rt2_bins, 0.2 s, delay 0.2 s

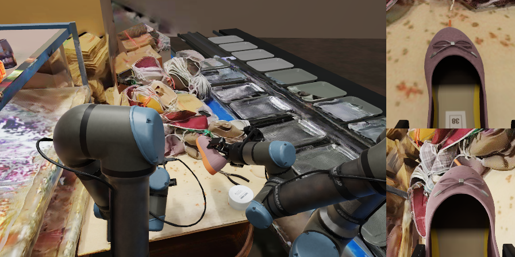R 432 -127 250, 74 48 -47, -9 -63 -77, 70. L 475 95 72, 69 1 -72, 2 -100 0, 88. Camera -417 72 910, 83 -11 -54, -14 -99 0

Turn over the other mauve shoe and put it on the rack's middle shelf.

0 128 128 128 128 128 128 168 135 128 122 128 120 129 0
